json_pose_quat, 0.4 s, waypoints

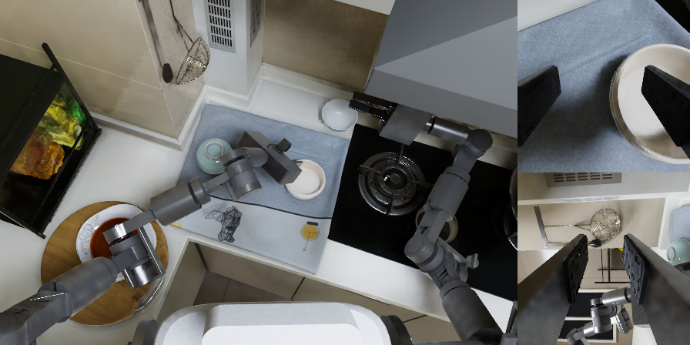R 624 -245 287, 35 94 4, -2 5 -100, 28. L 570 -91 82, 38 -49 -79, -74 -67 6, 64. Camera 12 32 1244, 40 -3 -92, -2 -100 2
{"right": {"position": [0.624, -0.245, 0.287], "rotation": [0.712, -0.680, 0.136, -0.115], "gripper": 0.028}, "left": {"position": [0.570, -0.091, 0.082], "rotation": [0.157, 0.867, -0.377, 0.287], "gripper": 0.064}}

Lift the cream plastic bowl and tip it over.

{"right": {"position": [0.623, -0.241, 0.285], "rotation": [0.713, -0.679, 0.137, -0.111]}, "left": {"position": [0.567, -0.099, 0.081], "rotation": [0.160, 0.859, -0.389, 0.294]}}
